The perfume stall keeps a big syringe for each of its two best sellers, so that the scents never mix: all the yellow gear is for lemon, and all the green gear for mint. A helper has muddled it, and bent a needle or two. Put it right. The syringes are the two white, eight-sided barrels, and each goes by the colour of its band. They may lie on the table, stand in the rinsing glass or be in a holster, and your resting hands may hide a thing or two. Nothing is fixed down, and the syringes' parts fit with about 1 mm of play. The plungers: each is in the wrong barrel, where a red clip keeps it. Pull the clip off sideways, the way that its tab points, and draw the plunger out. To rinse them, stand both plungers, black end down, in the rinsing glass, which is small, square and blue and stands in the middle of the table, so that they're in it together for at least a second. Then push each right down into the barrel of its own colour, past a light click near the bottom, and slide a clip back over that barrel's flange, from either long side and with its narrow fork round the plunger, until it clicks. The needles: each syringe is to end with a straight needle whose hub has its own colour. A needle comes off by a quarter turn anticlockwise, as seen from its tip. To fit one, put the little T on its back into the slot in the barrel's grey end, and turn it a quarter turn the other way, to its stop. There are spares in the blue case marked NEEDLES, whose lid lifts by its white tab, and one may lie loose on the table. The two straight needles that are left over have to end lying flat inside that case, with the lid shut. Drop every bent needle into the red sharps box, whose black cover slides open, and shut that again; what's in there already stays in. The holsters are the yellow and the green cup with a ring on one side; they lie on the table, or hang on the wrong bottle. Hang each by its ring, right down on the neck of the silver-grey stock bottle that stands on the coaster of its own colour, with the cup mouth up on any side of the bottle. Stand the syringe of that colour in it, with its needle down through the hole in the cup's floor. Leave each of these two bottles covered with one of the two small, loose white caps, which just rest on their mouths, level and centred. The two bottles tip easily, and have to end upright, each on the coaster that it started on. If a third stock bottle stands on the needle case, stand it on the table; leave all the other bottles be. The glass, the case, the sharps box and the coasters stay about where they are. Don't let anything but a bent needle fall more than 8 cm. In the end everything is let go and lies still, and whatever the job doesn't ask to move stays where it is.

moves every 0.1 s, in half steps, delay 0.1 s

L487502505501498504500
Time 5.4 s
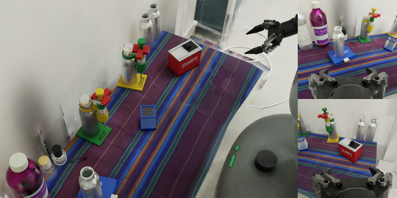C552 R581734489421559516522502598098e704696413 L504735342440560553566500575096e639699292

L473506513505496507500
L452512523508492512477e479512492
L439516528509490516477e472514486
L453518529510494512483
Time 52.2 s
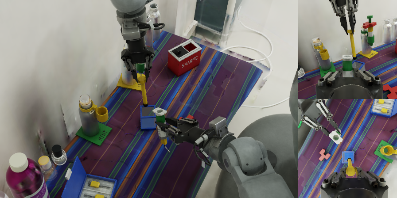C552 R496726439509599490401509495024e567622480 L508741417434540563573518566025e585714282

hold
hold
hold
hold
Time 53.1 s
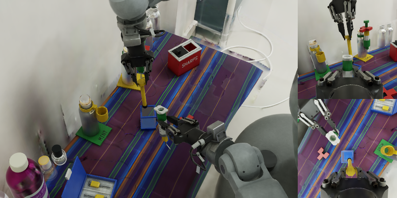C552 R496728438509599494401508494024e565623479 L509740418439535571578512561025e582710278

R503540496502498498490 L505492505521526498490
R502550500 L502496502521526498490
R500554500 L501496504523526497490
R500552500 L501494506523526497490
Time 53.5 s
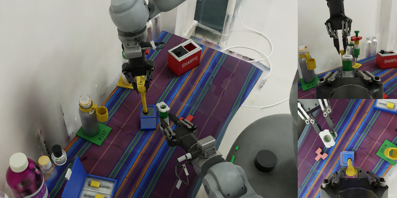C552 R496737437509599496401509492024e563627477 L511737420455523586589501546025e576704271

R500546500 L497494504521526498490
R498532500e499534506 L499494504521526498490
R500522502e500530508 L497494504521526498490
R498508498498502502514 L499496506523526498490
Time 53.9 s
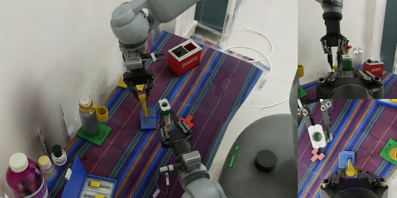C552 R496746437509599497401509492024e562633477 L512735422474508596596492527025e570703272

R498498502500502502512 L499496506523526498490e481526531
R498490502500500500511 L501498506521524496490
R498484502 L497494505521524496490
R496470501496500499500 L499496506519522498490
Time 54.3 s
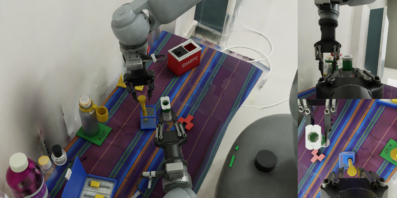C552 R496746437509600496401509492034e562634478 L514732423493492599599488506025e566707277

R498460500494502499500 L497500505516518499490
R502460500484504497494 L498502502508510500490
R511466498476504495494 L496504501
R520476500469508492495
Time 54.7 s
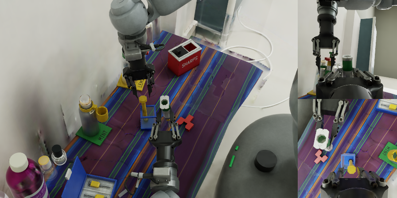C552 R497739436511599489401510492032e564632480 L513732424503483598599487495025e562711283

R527482497465510491500
R529484500463510492500
R531484500463508492500
R533490500465510493500
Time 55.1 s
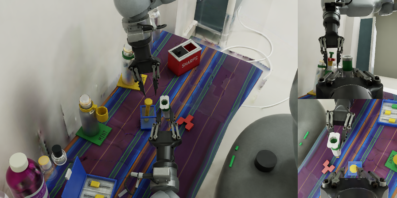C552 R503736435516592465401515493030e571637489 L513732424503483598599487495025e562711283

R531496498464512495500
R533502497464512497500 Le509506504
R535508497464512499500 Le509506504
R531514498463514501500
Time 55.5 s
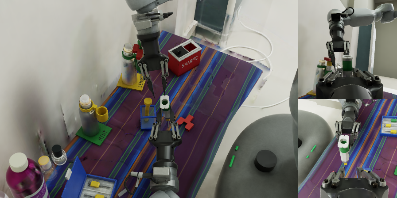C552 R510736433516580442402517496030e579645498 L514731424503483598599487494025e562711284

R527518499465514501500e545538531
R514512503480510500500e525516515
R509516506485508501500
R504514501481508504500
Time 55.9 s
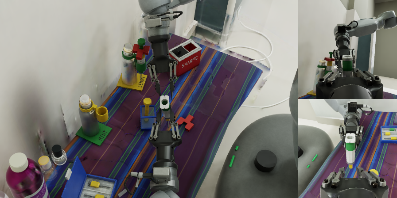C552 R514739432511567426401516499030e587652503 L514731424503483598599487495025e563711284

R507518506481510502500
R501510506487508502500
R497506505489508502500
R497506504489506502500
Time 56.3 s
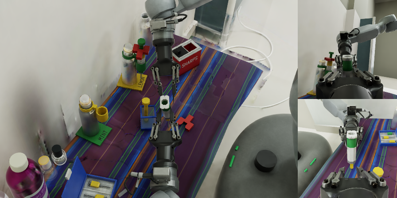C552 R516742432507558419401514502030e590658504 L514732424503483598599487495025e563711284

R499510504489506502500
R499508504489506502500
R499508504491506502500e505506503
R497504505496504501500e502496502
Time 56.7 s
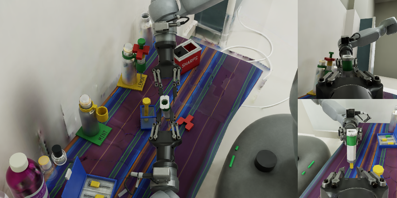C552 R516744431503552415401513505029e592661505 L514732424503483598599487495025e563711284

R501502506
R497498504
R498496502
hold
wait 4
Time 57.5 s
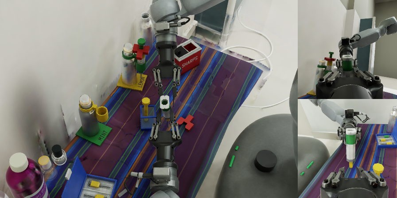C552 R516745432502552414401513506029e592661505 L514732424503483598599487495025e563711284

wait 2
R499504496
R498506489
R499512475
R501518465500502500500
R504522462
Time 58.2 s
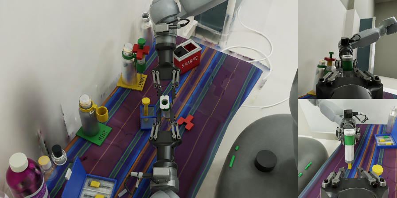C552 R515746430501552414401513507029e591661504 L514732424503483598599487495025e563711284

R505522464
R504518470
R505514476
R503508486500498500471
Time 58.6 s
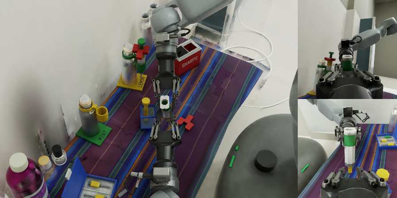C552 R515749424501552414401513507029e590663503 L514732424503483598599487495025e563711284

R504504493500498500471
R503502496500500500481
R500500498500500500491
R500500498500500500491
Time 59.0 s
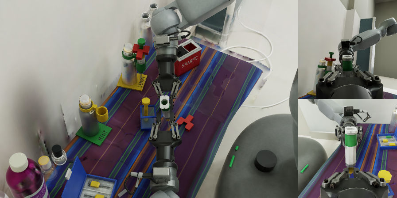C552 R515750423501552414401513506010e590663503 L513731424503483598599487495025e563711284

R502500498500500500491
R500502500502512502491 L500500500499488496490
R498502500503526505491 L498500500497474493490
R506498499503532507491 L506498499497468493490
R506494499503536507491 L506494501497466493490
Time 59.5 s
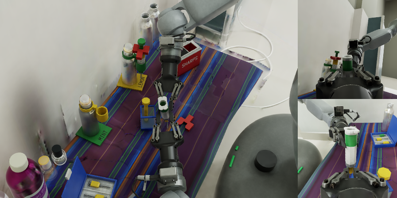C552 R514751422489553416402510519010e596662506 L512733424490485598598484508025e569711281

R506494501505536507491 L506492501495466493490
R506494499505536507491 L506492501495466493490e582508500
R506494499503536507491e577514522 L506494501495464493490e587514512
R506496499503536507491e574520515 L504496499498464491490
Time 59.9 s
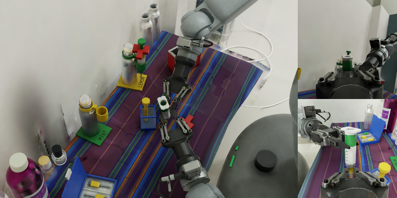C552 R514751423465555424410504544010e609661512 L512733424464490593592481534025e583712280

R502490500504536509491 L502492498498464491490
R502492500504536509491 L500492500497464493490
R504494501505534507491 L502494500497466493490
R504496499503532505491 L502496500498468491490
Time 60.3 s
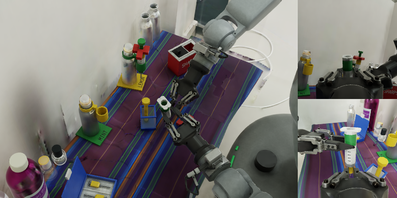C552 R514751423444555438425498566010e621664514 L512732423441495580579478557025e598715285

R502498498501518504491 L502496500499482496490
R504502499 L502496500
R502514502 L500496500
R503526505 L500496500
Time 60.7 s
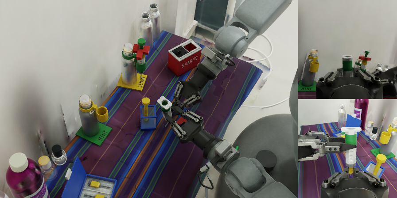C552 R514751423436554445433495574010e624666514 L512733423432498573572477566025e606716290

R509536518e515520497 L500494500
R514540531e523518498 L500488502
R519520555498500500491 L500490502
R519492569495498503491
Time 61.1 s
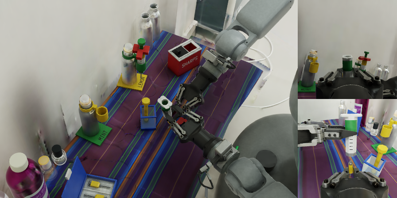C552 R517756426437554444432496573010e627668514 L512732423432498574572477565025e606716290

R516492564
R516486562499500504491
R520478561497496504491
R521478578497498504491
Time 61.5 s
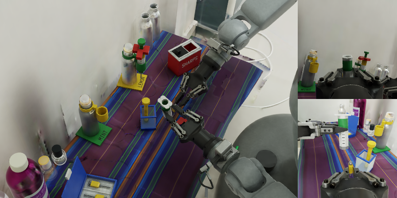C552 R521753437438550440430497571010e635665515 L512732423432498574572477565025e606716290

R519476579e555486499
R519478577497500504491e551490498
R517474577497500505491
R519478579497500504491
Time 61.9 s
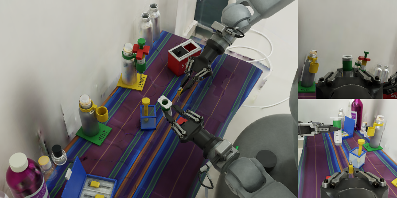C552 R525749450438547437428498569010e644661515 L512732423432497574572477565025e606716290

R519478577497498504491
R517478579497498504491
R517478579497500504491
R516478581497500504491
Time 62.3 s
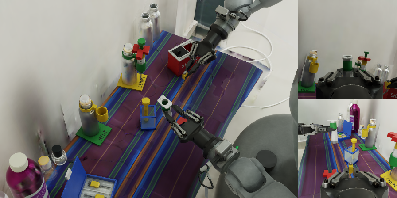C552 R530744463439544434426498567010e649658515 L512732423432497574572477565025e606716290

R517480579497498504491
R514480580497498504491e515508497
R512482580497500504491e511510496
R510478580497500504491
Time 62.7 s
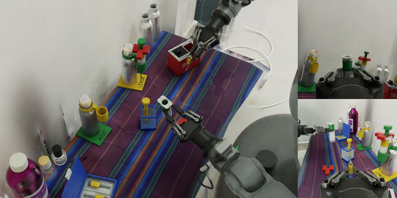C552 R534740477440540431424499565010e651658515 L512732423432497574572477565025e606716290

R510482580497498504491
R507488575497498504491
R501492564
R500494549498500502491
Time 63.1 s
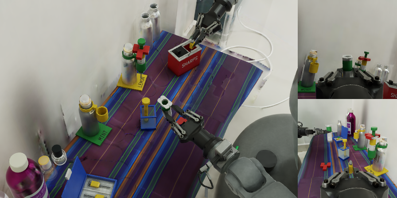C552 R537737491440537429423499564010e650659515 L512732423432497574572477565025e605716290

R498494538 Le491500494
R498500532498500502491 Le491500494
R497500526e488520498
R498502520500498502491e490518498
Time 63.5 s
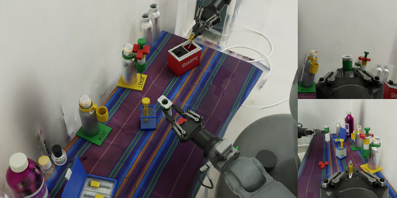C552 R537736498441535428423500564010e648661515 L512732423432497573572477566025e605716289

R495496515
R495496513
R498498512
R497498514
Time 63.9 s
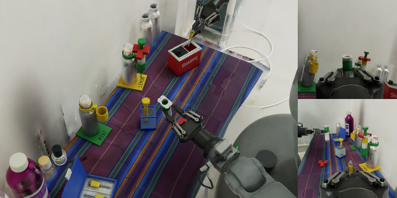C552 R537737501441535427422500563010e646663515 L512732423432497574572477565025e604716289

R496498511498500502491
R496498509
R497500505
hold
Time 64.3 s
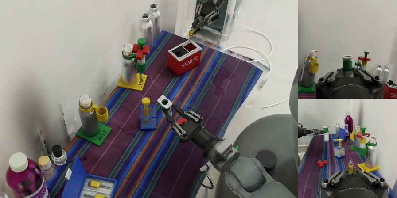C552 R537736504441534427422500563010e645664515 L512732423432497574572477565025e604716289

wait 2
R498502498
R498508498
R500516500
R500524500
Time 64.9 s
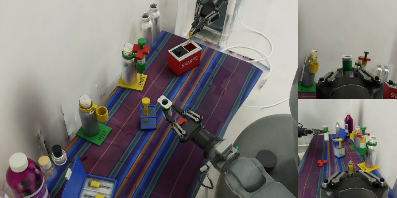C552 R537737504441534427422500563010e644664515 L512732423432497574572477565025e604716289

R500528500
R500532498
R500526498
R502522498
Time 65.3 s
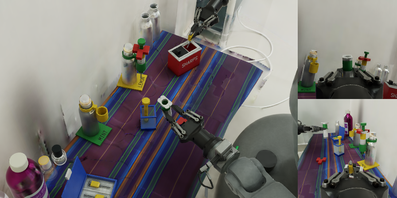C552 R537742504441534427422499563010e642667514 L512732423432497574572477565025e604716289

R500512500500500500517
R502508500500500500517
R502508498500498500514
R502504498500500500505
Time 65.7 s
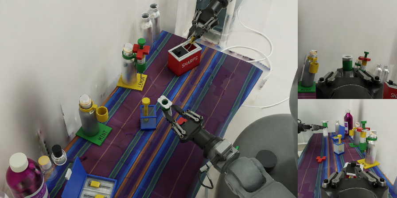C552 R537744504441533427422499563023e641668514 L512732423432497574572477565025e604716289

hold
hold
hold
hold
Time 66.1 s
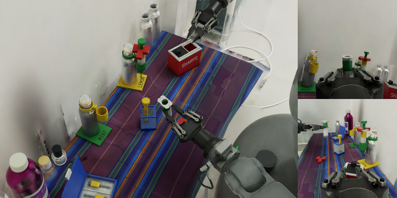C552 R536744503441533427422499563025e641668514 L512732423432497574572477565025e604716289

hold
R505500505
R508496510
R509494514503504496500
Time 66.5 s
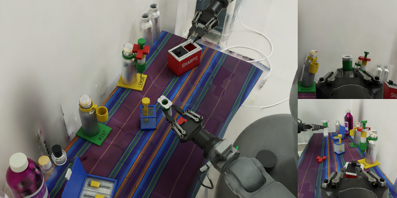C552 R537744504441533427422499563025e642668514 L512732423432497574572477565025e604716289

R507492516503508495500
R494494499506512489500e539480500
R484498487507516485500
R484488480506512493500
